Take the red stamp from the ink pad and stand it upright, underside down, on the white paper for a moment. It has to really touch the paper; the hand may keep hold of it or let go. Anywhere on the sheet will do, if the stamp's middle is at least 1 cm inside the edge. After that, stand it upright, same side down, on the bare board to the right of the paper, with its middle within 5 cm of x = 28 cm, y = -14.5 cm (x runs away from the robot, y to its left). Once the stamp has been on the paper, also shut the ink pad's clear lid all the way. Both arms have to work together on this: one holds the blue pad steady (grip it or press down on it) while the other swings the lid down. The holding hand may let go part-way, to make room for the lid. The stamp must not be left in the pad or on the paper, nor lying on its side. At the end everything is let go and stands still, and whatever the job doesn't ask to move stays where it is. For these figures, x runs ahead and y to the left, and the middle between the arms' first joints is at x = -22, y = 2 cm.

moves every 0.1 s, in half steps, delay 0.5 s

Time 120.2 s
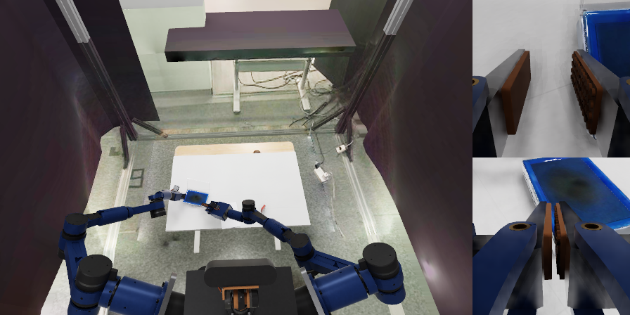C555 R451850412424548545551500586002 L419856432515586548596499471027

R500502503502502499500
R504504505500504497500
hold
R499500498
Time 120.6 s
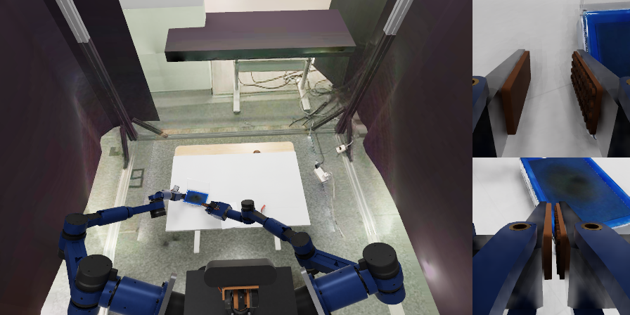C555 R451851412425549545552501585002 L419856432515586548596499471027

R499504498499502498500
R500506500497504497500
R501504502
R500502500499502498500
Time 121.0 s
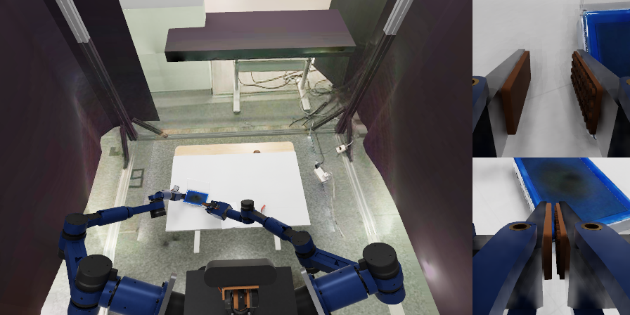C555 R452851414427550547554499584002 L419856432515586548596499471027

R503504500497504497500
R500500500500500500500
R500500500500500500500
R505504503
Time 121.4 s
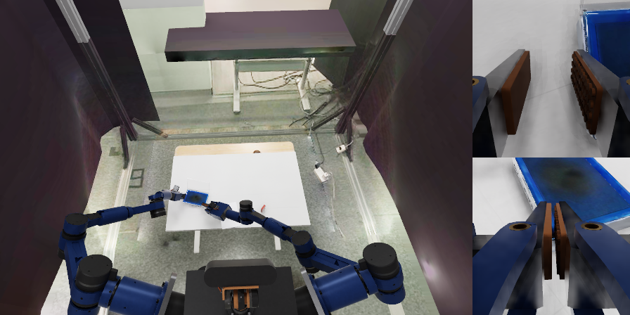C555 R452852413428551547555500584002 L419856432515586548596499471027

R500498500
hold
hold
hold
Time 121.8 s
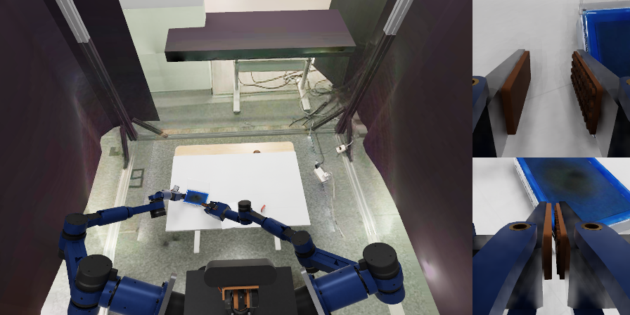C555 R452852413429552548556500583002 L419856432515586548596499471027

hold
R500502500
R500504500
hold
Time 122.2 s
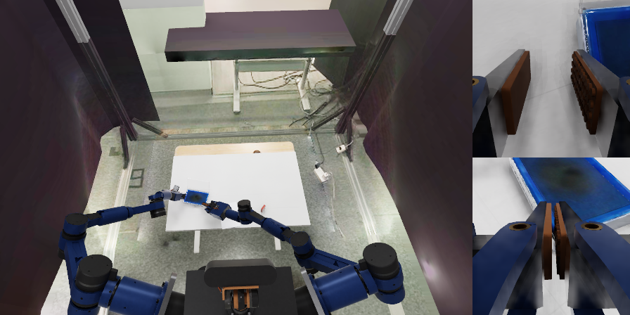C555 R452852414430552548557500582002 L419856432515586548596499471027

hold
hold
hold
hold
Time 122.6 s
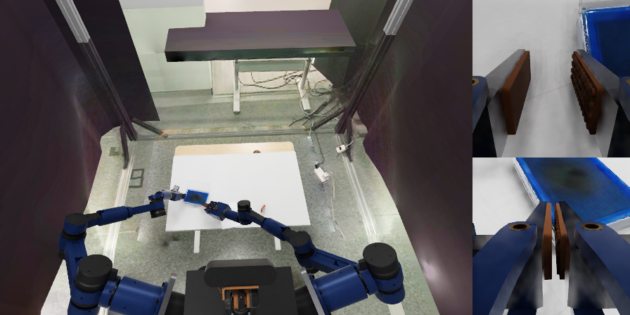C555 R451852413429552548556500583002 L419856432515586548596499471027

hold
L491454502
L484406503
L503404503
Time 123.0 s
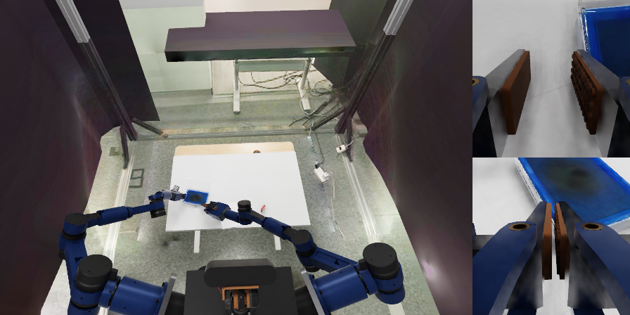C555 R451852413429552548556500583002 L419856432515586548596499471027

L526420497
L539426494
L535426495
L520458496
L504488502
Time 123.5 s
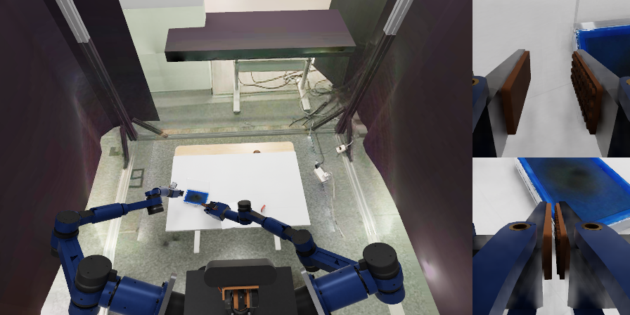C555 R451852413429552548556500583002 L418842432515587548596500471027

hold
hold
hold
L509502514502498499500
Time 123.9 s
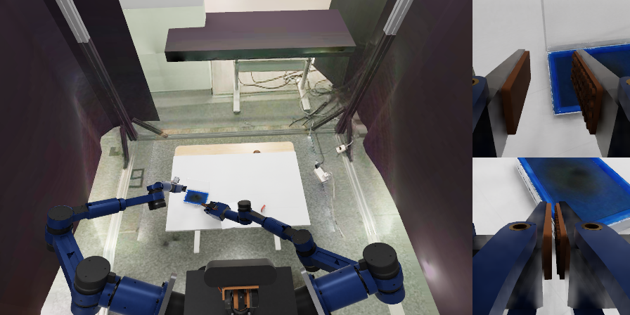C555 R451852413429552548556500583002 L425828431516586548595499470027

L531506547504494499500
L558510574509494498500
L575508583513494497500
L573506570512492498500
L554504544506496498500
L525502515
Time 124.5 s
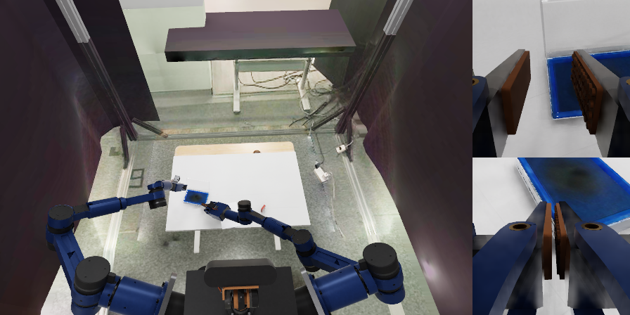C555 R451852413429552548556500583002 L427829435515586549596499473027

L504500502
hold
hold
hold
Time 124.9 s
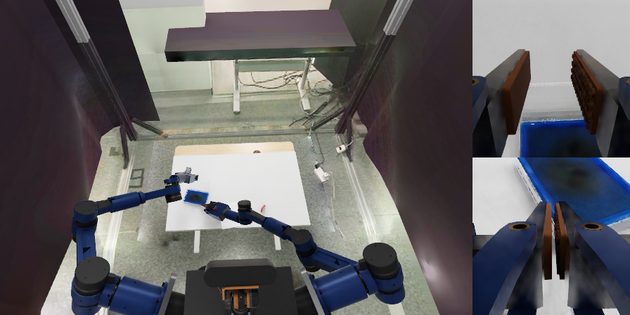C555 R451852413429552548556500583002 L441831450513581556597499478028

L501512502
L503524503
L503522503
L500520497
L497524490
L498516491
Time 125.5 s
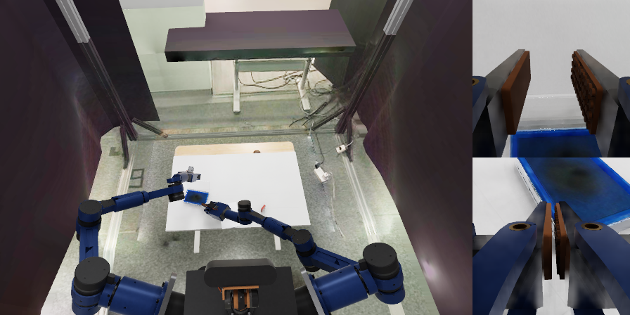C555 R451852413429552548556500583002 L441831451513581557598500478028

L496504485
L495496478
L494494474
L493494475
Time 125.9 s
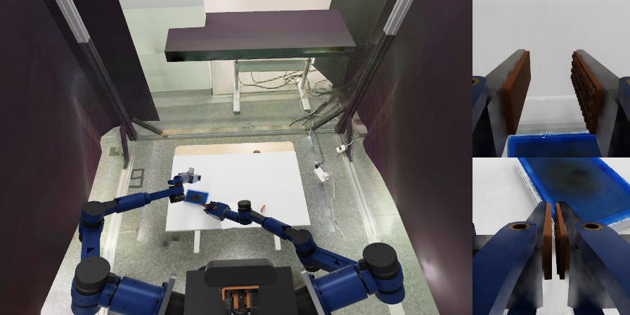C555 R451852413429552548556500583002 L441836450513581557598500478028

L495496484
L493498482
L493498475
L493498482
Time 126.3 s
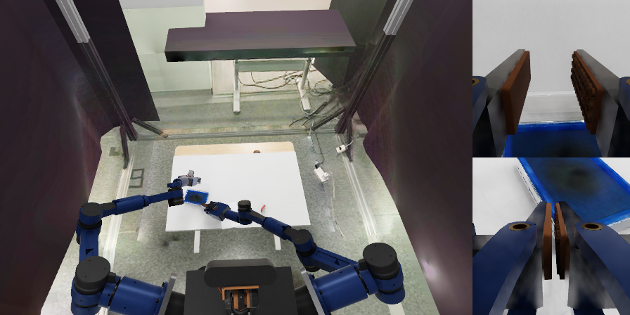C555 R451852413429552548556500583002 L441836446514581557597499477028

L495500484
L495502475
L495502481
L493504482
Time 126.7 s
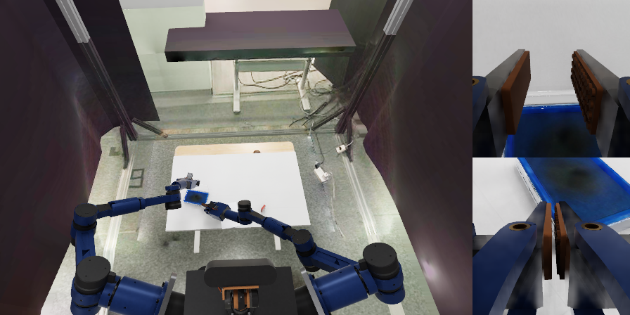C555 R451852413429552548556500583002 L440835441514581557597499477028

L494506477
L496504483
L495506484
L492510478
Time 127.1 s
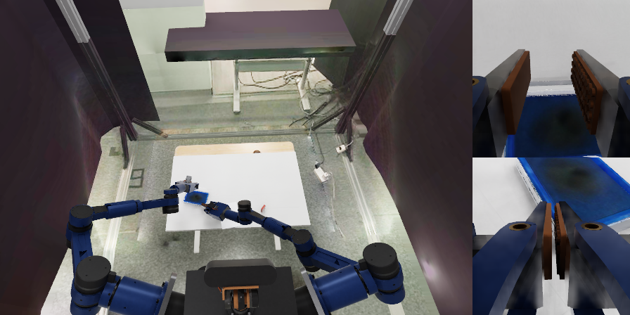C555 R451852413429552548556500583002 L439835438514581557597499477028

L496508483
L497510484
L494514479
L495510484
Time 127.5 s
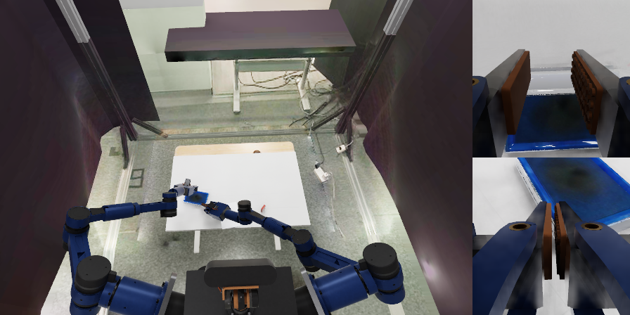C555 R451852413429552548556500583002 L438836433514581557597499477028

R500496500501500502500 L497510487
R502490499503500503500 L495514484
R509486492505490509500 L495518484
R514486486507478515500 L496520485
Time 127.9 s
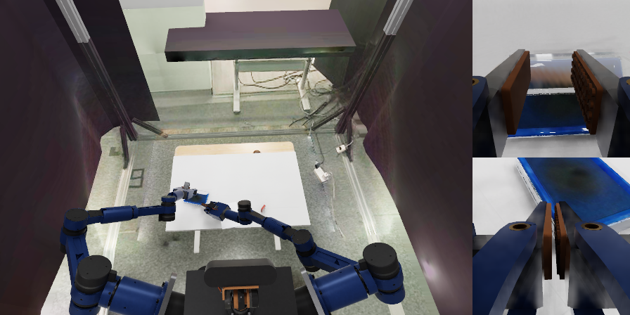C555 R451852413429552548556500583002 L437839429514581557597499477028

R510494490505486509500 L497512490
R519496498502492506500 L499510493
R516490492504488507500 L499512493
R515492490504490507500 L499512493
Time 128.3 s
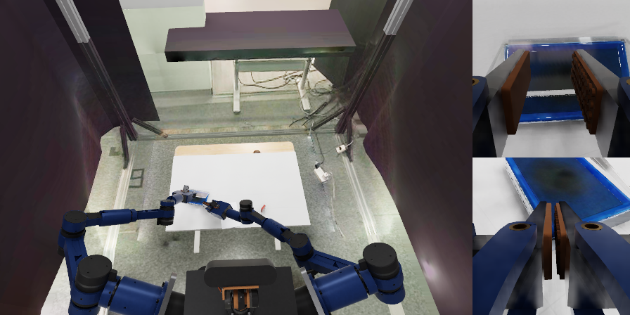C555 R452850412425548546553501585002 L435841426514581557597499478028

R514492491504492507500 L498510494
R514492491504492505500 L499508496
R513492494503494503500 L500508497
R511492494501496504500 L500506497
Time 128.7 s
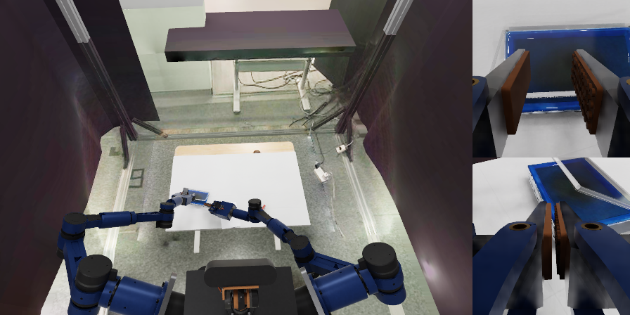C555 R456848411418542540544501590002 L435844424513581557598500478028

R509494495501496504500 L499506498
R508496494501496504500 L499506498
R507494496503496503500 L500504497
R507494496501496502500 L500504497
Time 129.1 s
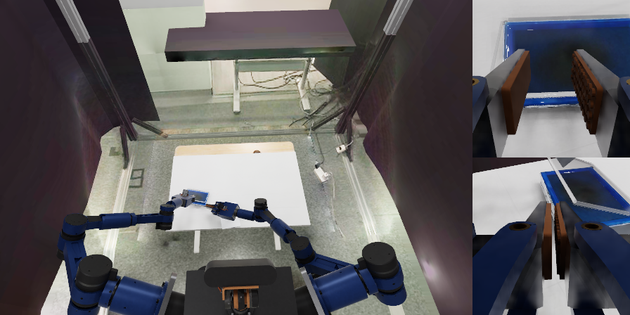C555 R459846410414537536539500592002 L434846423513581557598500478028

R507496496501496502500
R506496498503498503500 L499502498
R503496497500498503500 L499504498
R503498497500498503500
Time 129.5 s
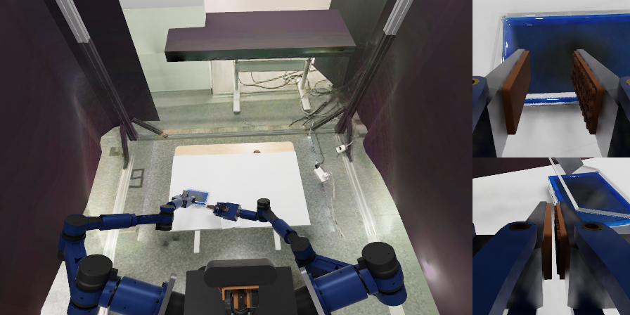C555 R460845407412534532535501594002 L434847423513581557598500478028

R503496500
R503498500500500500527 L500502500
R500500500500500500527 L500506500
R500500500500500500518 L499506498
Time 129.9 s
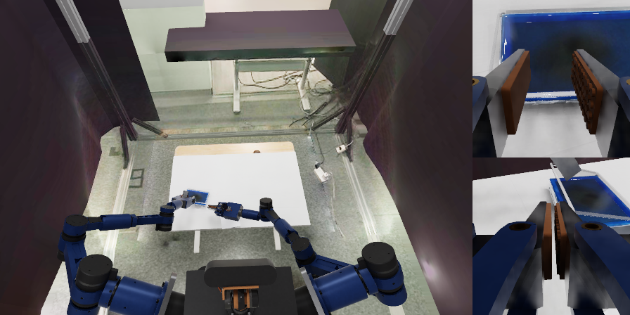C555 R462844407411533531533501594002 L434848423513581557598500478028

L499504498
L500504500
L500506500
L500506497
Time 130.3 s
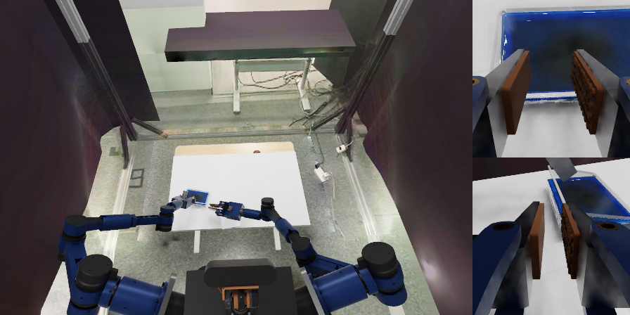C555 R463844407411532531533500594026 L434848423513581557598500478028

L500504497
L500504500
L500506500
L500506500
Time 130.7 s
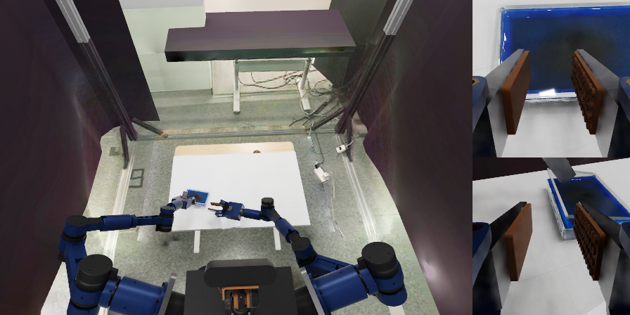C555 R463844407411532531533500594029 L434849422513581557598500478028

hold
hold
hold
hold
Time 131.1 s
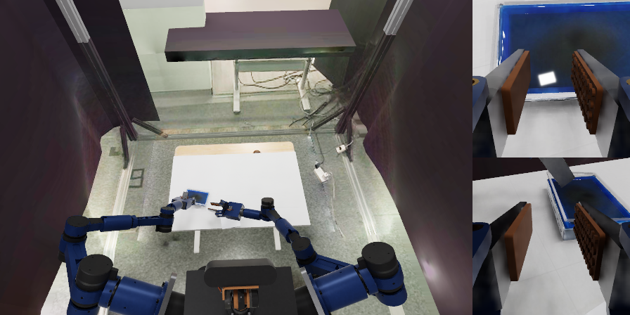C555 R463844407411532531533500594029 L434850422513581557598500478028

hold
hold
hold
hold
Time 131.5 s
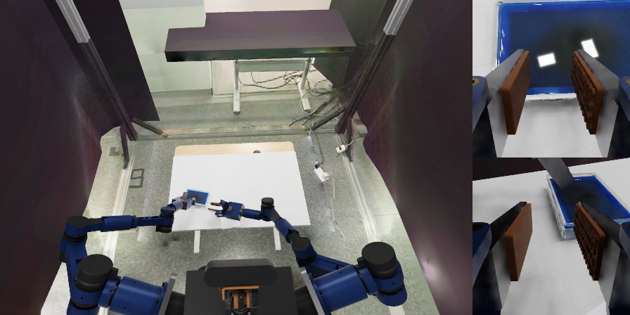C555 R463844407411532531533500594029 L434851422513581557598500478028

L500502500
L502504499
L499504498
L500504500
L500506500
L500506500
L500504500
L500500500
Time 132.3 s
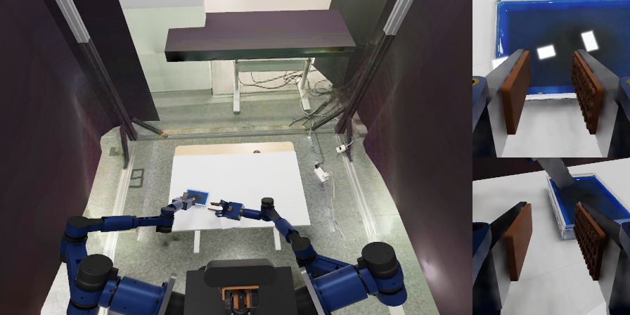C555 R463844407411532531533500594029 L434851422513581557598500478028

hold
L500500500
L500498500
hold
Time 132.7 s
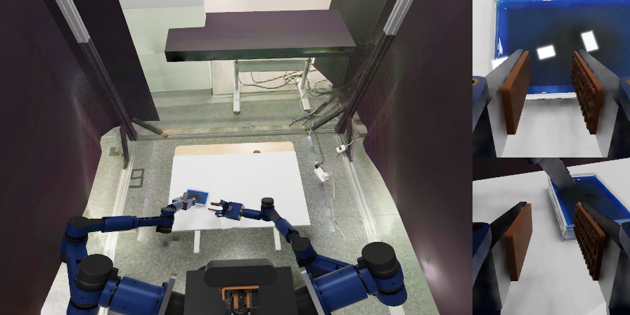C555 R463844407411532531533501594029 L434852423513581557598500478028

L499464493
L498428488
L491418474500500500522
L486418452500500500522
L490454472502500499514
L496488495
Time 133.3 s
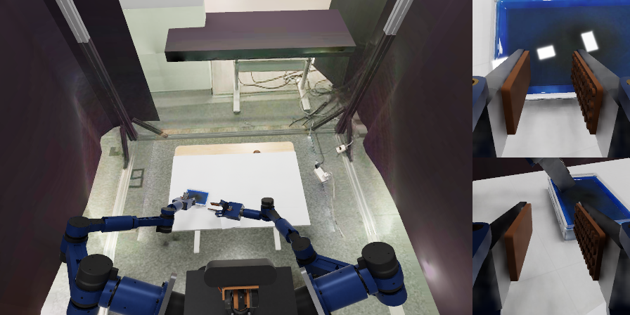C555 R463844407411532531533501594029 L435849421514581556597499478028

L500498500
hold
hold
hold
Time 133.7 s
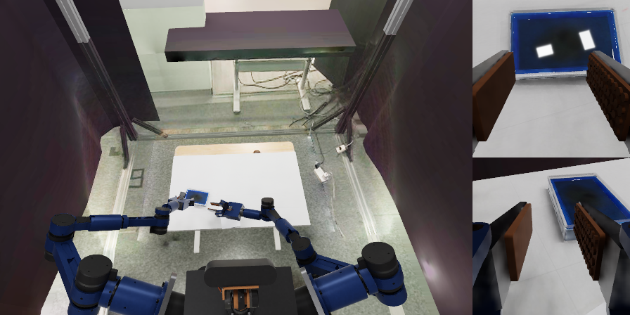C555 R463844407411532531533501594029 L432834415514581557597499478049

R510496497501496502500
R519490492504494505500
R522490489502494506500
R524492488501494504500
R524490491501494504500
R522490489502494506500
